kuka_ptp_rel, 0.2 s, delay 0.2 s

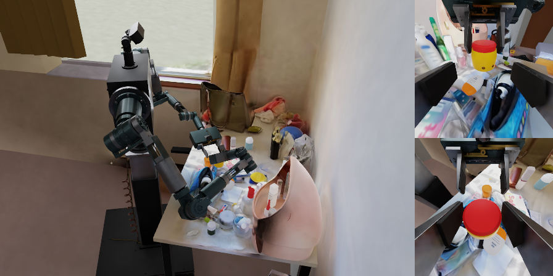R joints -57 55 48 -95 94 79 -69, 380 -130 183, -20 74 -64, 97 26 0, 49. L joints -98 -74 160 -107 -22 20 10, 364 -69 167, 25 -93 -26, -97 -26 0, 72. Camera 149 -1369 1162, 11 82 -56, 99 -14 0

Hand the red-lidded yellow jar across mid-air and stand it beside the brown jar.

R: GRIP(45.3)
L: PTP_REL {A1 -0.14, A2 0.09, A3 0.13, A4 0.28, A5 -0.11, A6 -0.35, A7 0.20}
L: GRIP(72.0)
